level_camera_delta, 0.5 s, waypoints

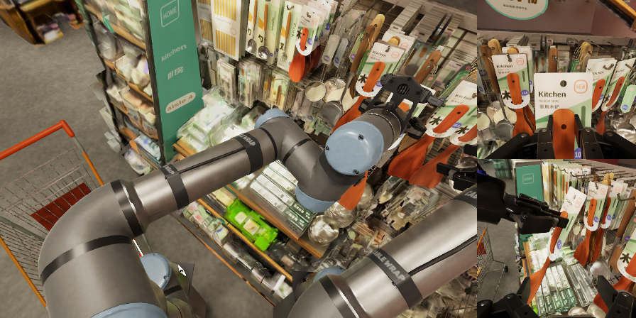R 445 468 315, -44 53 72, 86 1 51, 88. L 373 459 436, 65 40 64, 72 -6 -69, 30. Camera 1884, 1 84 55, 100 -1 0

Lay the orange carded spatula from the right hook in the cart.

R500500500 L420568645495478516470
